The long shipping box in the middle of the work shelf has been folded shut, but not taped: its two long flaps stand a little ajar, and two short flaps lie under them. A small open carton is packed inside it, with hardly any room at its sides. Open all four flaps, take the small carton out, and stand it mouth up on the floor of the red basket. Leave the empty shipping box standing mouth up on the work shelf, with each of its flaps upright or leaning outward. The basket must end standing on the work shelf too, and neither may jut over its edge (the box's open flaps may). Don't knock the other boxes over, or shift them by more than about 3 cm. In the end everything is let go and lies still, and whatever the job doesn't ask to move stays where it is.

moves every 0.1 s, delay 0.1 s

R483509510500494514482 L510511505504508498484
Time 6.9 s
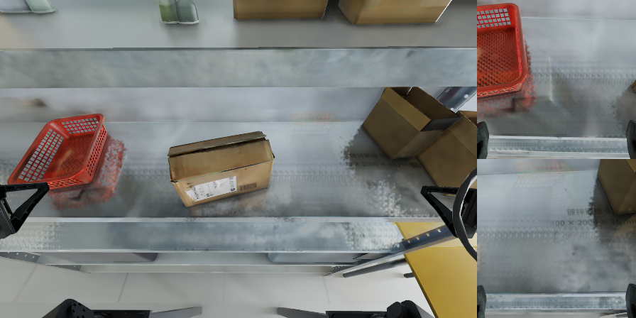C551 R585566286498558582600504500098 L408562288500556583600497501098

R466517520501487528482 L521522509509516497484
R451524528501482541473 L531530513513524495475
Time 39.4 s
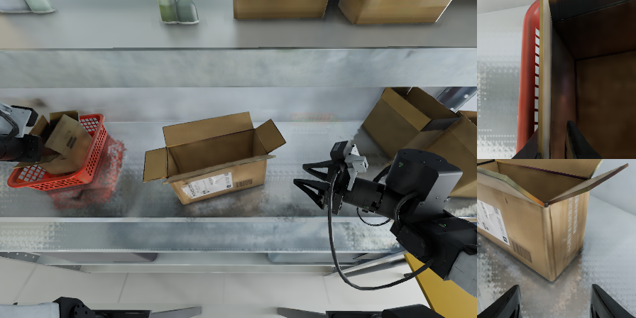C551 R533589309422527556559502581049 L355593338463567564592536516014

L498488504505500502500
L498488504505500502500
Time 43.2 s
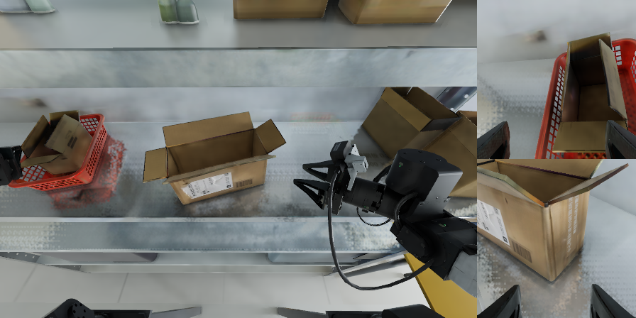C551 R533589309422527556559502581049 L367570316457531585588534532068

done
